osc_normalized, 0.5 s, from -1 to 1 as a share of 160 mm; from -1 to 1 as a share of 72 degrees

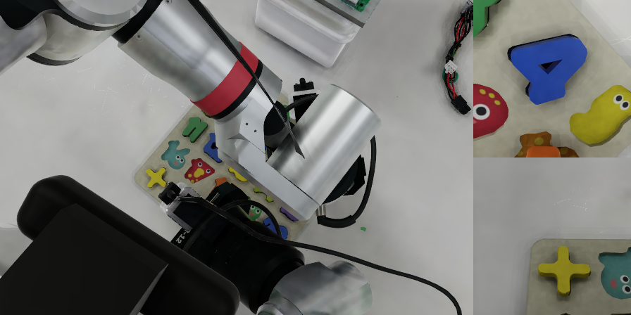R 177 57 20, 10 82 -57, 99 -12 1, 0. L 301 -71 30, 11 -8 -99, 62 -78 13, 43. Camera 148 -45 826, 15 10 -98, 54 -84 0

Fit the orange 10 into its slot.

[0.000, 0.000, 0.000, 0.000, 0.000, 0.000, 1.00, -0.002, 0.001, -0.031, 0.000, 0.000, 0.000, 0.28]
